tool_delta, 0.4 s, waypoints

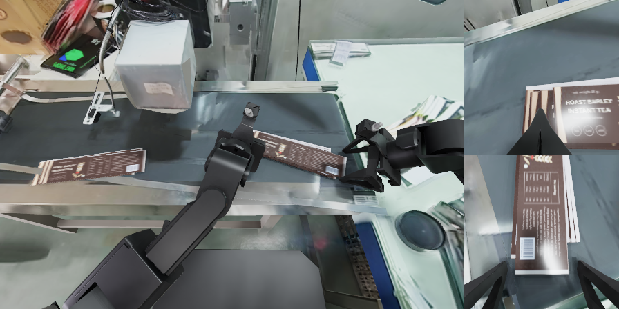R 264 423 219, -53 82 20, 34 -1 94, 78. L 33 424 291, 24 58 78, 93 10 -36, 0. Base. Camera 445, 0 86 50, 100 0 0

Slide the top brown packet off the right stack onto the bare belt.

R496498505500500501495 L500499503 B500500500
